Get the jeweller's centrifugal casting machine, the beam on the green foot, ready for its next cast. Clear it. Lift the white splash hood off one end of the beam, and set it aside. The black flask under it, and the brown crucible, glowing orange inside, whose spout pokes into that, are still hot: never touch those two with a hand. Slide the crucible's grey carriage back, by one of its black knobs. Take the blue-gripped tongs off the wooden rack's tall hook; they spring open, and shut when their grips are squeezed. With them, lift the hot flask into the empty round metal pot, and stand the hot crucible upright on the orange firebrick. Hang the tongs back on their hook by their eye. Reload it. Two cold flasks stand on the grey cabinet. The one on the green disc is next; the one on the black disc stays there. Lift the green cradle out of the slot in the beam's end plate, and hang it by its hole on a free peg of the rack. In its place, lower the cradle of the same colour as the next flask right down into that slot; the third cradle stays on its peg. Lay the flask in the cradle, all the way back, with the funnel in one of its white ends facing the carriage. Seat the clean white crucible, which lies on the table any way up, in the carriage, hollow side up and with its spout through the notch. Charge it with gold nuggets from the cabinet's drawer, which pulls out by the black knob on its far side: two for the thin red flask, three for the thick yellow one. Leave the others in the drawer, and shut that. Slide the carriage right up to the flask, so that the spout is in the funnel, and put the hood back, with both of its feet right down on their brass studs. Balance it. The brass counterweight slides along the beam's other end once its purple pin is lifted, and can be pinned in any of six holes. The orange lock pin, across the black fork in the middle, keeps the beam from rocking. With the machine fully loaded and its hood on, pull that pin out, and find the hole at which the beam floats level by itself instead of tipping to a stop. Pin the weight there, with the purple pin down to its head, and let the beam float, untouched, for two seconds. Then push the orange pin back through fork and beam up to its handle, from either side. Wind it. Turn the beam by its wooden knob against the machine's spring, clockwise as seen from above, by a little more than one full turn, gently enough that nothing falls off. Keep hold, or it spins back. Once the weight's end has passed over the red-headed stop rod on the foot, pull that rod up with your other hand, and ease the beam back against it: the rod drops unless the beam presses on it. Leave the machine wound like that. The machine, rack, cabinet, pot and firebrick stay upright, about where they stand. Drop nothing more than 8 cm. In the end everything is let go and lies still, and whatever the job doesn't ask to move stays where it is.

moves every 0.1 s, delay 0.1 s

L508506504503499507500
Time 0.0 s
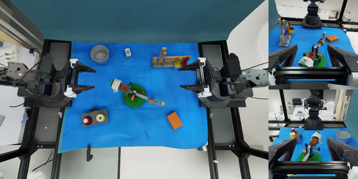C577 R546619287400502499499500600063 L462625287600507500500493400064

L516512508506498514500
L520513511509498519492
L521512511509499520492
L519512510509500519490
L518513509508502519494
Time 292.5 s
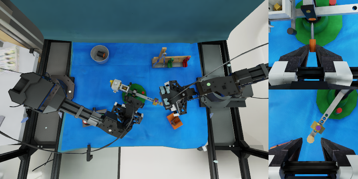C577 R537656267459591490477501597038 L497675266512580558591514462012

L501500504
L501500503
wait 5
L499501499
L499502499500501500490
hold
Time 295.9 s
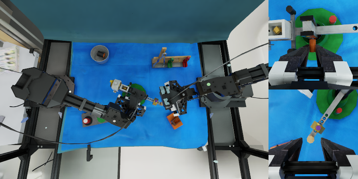C577 R537656267459591490477501597038 L500675276512581558591515460012

L501499503
L501499503
L501499503
L500500503
L500500502
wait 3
L500500501499500500514
L500500501500500500514
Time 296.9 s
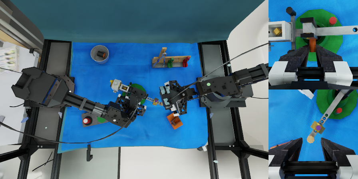C577 R537656267459591490477501597038 L500675276512581558591515461013

L500499501500500500510
L499499497
L500499496
L500500496
L500499497
R500507499 L497486491500502500500
R500515498 L494472484
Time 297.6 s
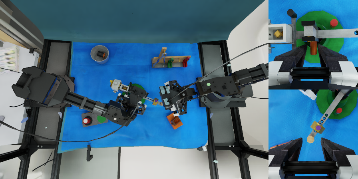C577 R537656267459591490477501597038 L500675277511581558591515461024

R501519498 L494470483499502500500
R502519498 L492466487498506500500
R502518500 L488464494498509500500
R502518500 L485462498498510501500
R501516499 L477469499498514502500
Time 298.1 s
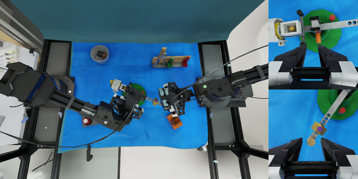C577 R537663267458590489477501597038 L495659273516582555586515452024

R501515499 L470475499497517503500
R501511500 L479485497498512501500
R502508500 L479494498497513502500
R502505500 L473500498497517503500
R503505500 L468501498497521503500
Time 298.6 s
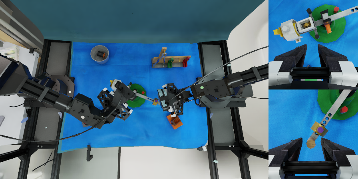C577 R537665267458590489477501597038 L484651273525585547572516432024

R502504500 L467504497497521503500
R503505500 L466505497497521503500
R502503500 L467506496497521503500
R501502500 L467506496497521503500
L466507497497521504500
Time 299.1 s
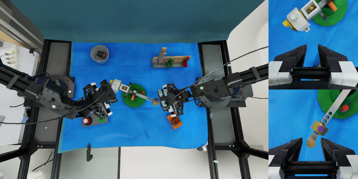C577 R538666267459591490477501597038 L469650272536587533545514412024

L466507497497521504500
L466508496497521505500
L467508496497521504500
L467507496496520504500
L467507495496520505500
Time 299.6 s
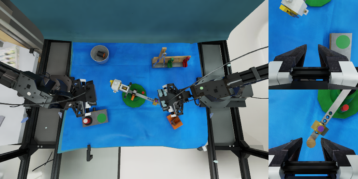C577 R538666267459591490477501597038 L453649271541590515512511401024

L467508496497520505500
L466508496497520505500
L466507497497520505500
L469507497497518506500
L474507498497515505500
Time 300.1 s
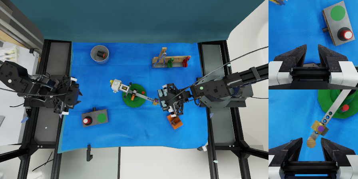C577 R538666267459591490477501597038 L437649270539592497478507403024

L479507498498512505500
L488507498499506505500
L491507497499505505500
L492506498499505504500
L492506498500505504500
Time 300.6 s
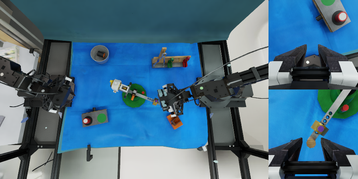C577 R538666267459591490477501597038 L430650270537592489464504407024

L492506498500504504500
L493506498500504504500
L494505497500505504500
L494505497499505504500
L496505498499503504500
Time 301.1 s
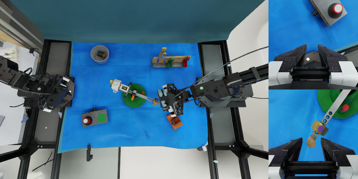C577 R538666267459591490477501597038 L426650270535593486457503410024

L499506499500500504500
L501506498500499504500
L502505497500499504500
L502505498501499504500
L502505498501499504500
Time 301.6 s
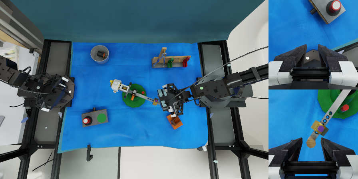C577 R538666267459591490477501597038 L425650270534593485455502411024

L502504498
L502502498
L502500499
hold
L501498499
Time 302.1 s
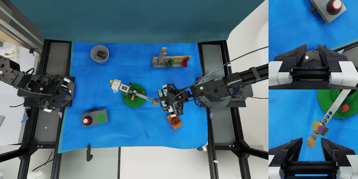C577 R538666267459591490477501597038 L425651270531594486456501410024

hold
hold
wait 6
R500500499500500499471
R500500500500501500471
R499499500500501500483
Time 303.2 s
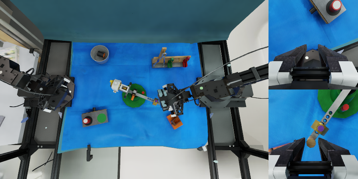C577 R538667267459591490477501597022 L425651270531594486456501410024

R499498499500500500492
R499499500500500500492
R499499500500500500492
R495500492500498500490
R491500484500496500490
R484499473500494500490
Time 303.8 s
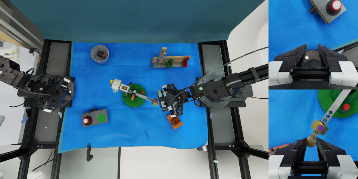C577 R537667265460591490475500597018 L425651270531594486456501410024

R478498467500493501490
R479498469500494501490
R474497472499495501490
R471497472499495501490
R472496476499496501490
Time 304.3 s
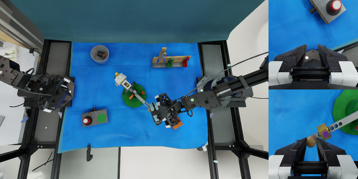C577 R527668252462591486466500594018 L425651270531594486456501410024

R469497479
R465496480
R467497483
R465496487
R462496489
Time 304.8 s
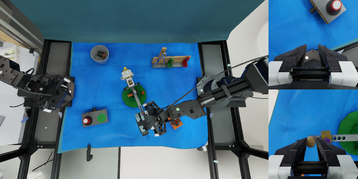C577 R514668244462591485464500593018 L425651270531594486456501410024

R465496491
R463496495499503501490
R461495498499505501490
R464495500499506501490
R465495504500510501490
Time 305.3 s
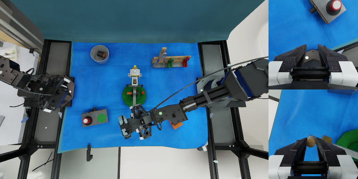C577 R499668242461591487468500595018 L425651270531594486456501410024

R463496508500514501490
R466496508500513501490
R466495513500513501490
R466496517500515501490
R471495516500513501490
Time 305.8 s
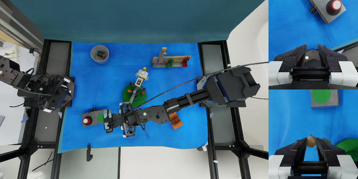C577 R482668247459591496491501600018 L425651270531594486456501410024

R472495521500514501490
R472495525500516501490
R476494523500514501490
R478495528500514501490
R478494532500516501490
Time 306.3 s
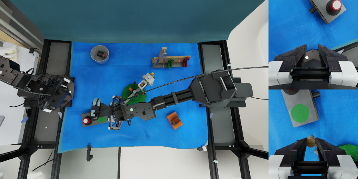C577 R471668257459591505513501599018 L425651270531594486456501410024

R482494529500514501490
R485495532500515501490
R486494536500517501490
R488494533501515501490
R491494538501516501490
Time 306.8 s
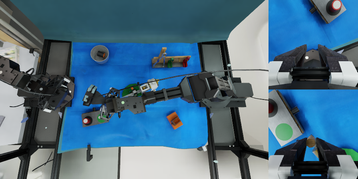C577 R464668268461591513534501594018 L425651270531594486456501410024

R493494541501517501490
R496494538501514501490
R499494542501516501490
R502493547501518501490
R503494541500516500490
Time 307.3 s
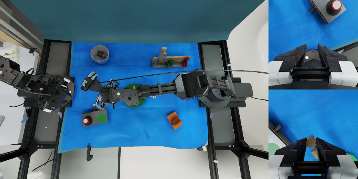C577 R461668283465591523556501583018 L425651270531594486456501410024

R508494543500516499490
R512494544500518499490
R512494538501515500490
R517493537501516500490
R521494540501517500490
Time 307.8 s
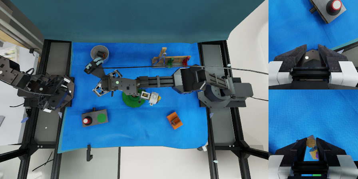C577 R464668297470591529573502569018 L425651270531594486456501410024

R520493535500515499490
R524493532500515499490
R529494533501517499490
R527494528501515499490
R531494525501514499490
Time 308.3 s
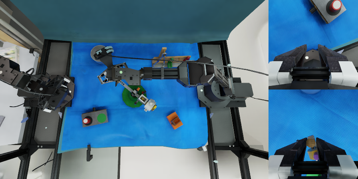C577 R473668312480591536589501546018 L425651270531594486456501410024

R535493525501516499490
R533494522500514499490
R535494517500514499490
R540494516501515500490
R537493513501514500490
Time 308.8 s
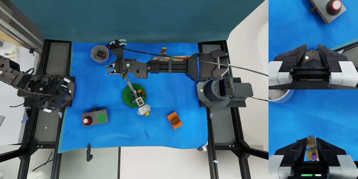C577 R487668321489591540597501524018 L425651270531594486456501410024

R539494509500513500490
R543495507500514499490
R540494504501512499490
R540495499501512499490
R543495496501512499490
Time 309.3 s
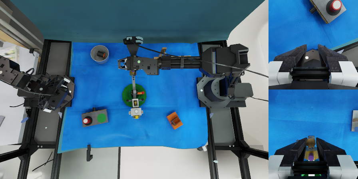C577 R501668324498591541600501505018 L425651270531594486456501410024

R539495494500511499490
R538495489500508500490
R540495485500506500490
R537495484500505499490
R534495480500500499490
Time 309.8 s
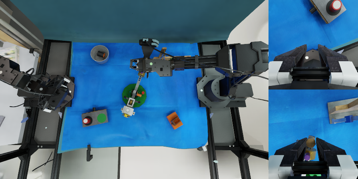C577 R519668321505591541599500488018 L425651270531594486456501410024

R535495475501497500490
R532495476501496500490
R528495472501493500490
R527496468500491500490
R524496469500491500490
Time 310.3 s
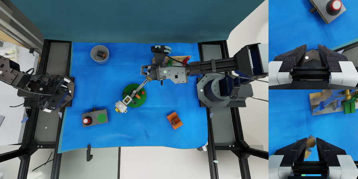C577 R532668311504591542600499492018 L425651270531594486456501410024

R521496465500490500490
R519497461500488500490
R516497464500488501490
R512497460500487501490
R509497458500485501490
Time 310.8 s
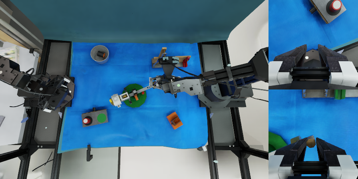C577 R540667297499591542600498506018 L425651270531594486456501410024

R507497461500486501490
R502496459500485502490
R499497458500485502490
R497496463499486502490
R492496463500486502490
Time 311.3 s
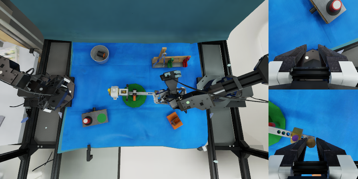C577 R541668280490591540596499527018 L425651270531594486456501410024

R489496465500488501490
R489496466500488501490
R492496478500492501490
R491497483500494501490
R490496483501495501490
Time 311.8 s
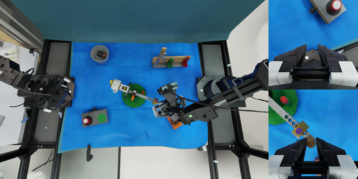C577 R539668269485591538592499538018 L425651270531594486456501410024

R490497483501495501490
R492497487501496501490
R492496489500496501490
R493496490500496501490
R494496491500497500490
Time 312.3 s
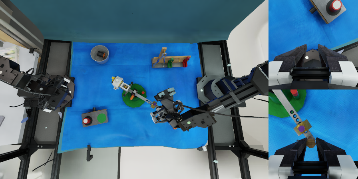C577 R535668263483591537590499543018 L425651270531594486456501410024

R494496491500497501490
R494496491500497501490
R495496493501497501490
R496495495
R498496497
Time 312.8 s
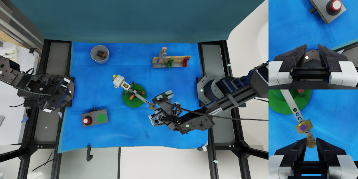C577 R534668261482591537589499545018 L425651270531594486456501410024

R499496498
R498496498
R499496498
R499496498
R499497499
R499498499
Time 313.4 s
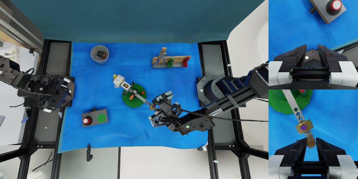C577 R533667260482591537589499546018 L425651270531594486456501410024

R500498499
R499497499
hold
L513488502497505498500
L526475504496510497500
L538478508494510497500
L541488508493512497500
L536495506493510497500
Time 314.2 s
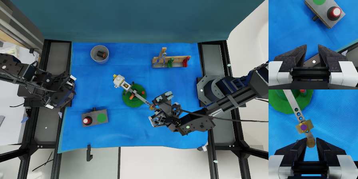C577 R533667260481591537589499546018 L436646272530592477441499419024

L538496505492510496500
L539496504492513496500
L537496506493511497500
L537495506493511496500
L539495505493513496500
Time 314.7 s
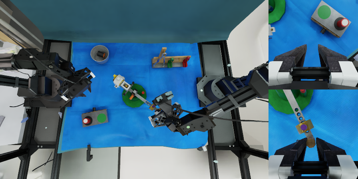C577 R533667260481591537589499546018 L452646275527589463427494432024

L536495505493511496500
L536494506493511496500
L539493506493513495500
L536493506493512495500
L536493506493512496500
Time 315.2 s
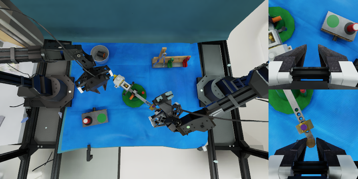C577 R533667260481591537589499546018 L466647278522584451416492447024

L538492506493513495500
L535492505493512495500
L535491506493512495500
L538491506493513495500
L534490505493512495500
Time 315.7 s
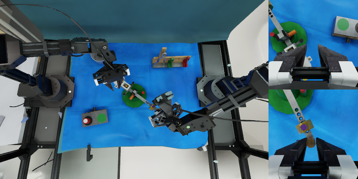C577 R533667260481591537589499546018 L482647281514579440407491466024

L535489507493512495500
L537489507493514495500
L534489507494513495500
L534489506493513494500
L536489506493514493500
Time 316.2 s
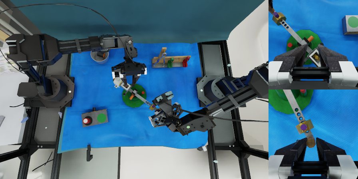C577 R533667260481591537589499546018 L499649284504573431401491486024

L532488506493513494500
L529496506494512494500
L528504506494512494500
L527508505494511494500
L518513503496508495500
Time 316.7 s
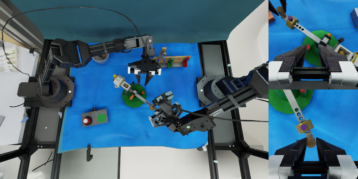C577 R533667260481591537589499546018 L515655287492566425400495506024

L509517501497505495500
L505518499498504496500
L503508499498502496500
L501506499499501497500
L500503498499501496500
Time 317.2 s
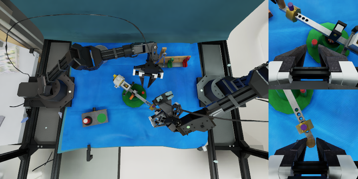C577 R533667260481591537589499546018 L518668288490564424401497510024

L499504498499501497500
L499502498
L499499498
L499497499
L499495498
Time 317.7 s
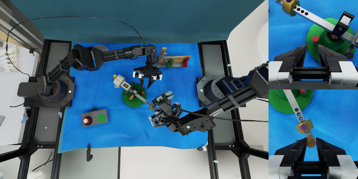C577 R533667260481591537589499546018 L518674288490564424401497510024

L499494498
L499494498
L499494498
L499491499
L499488498
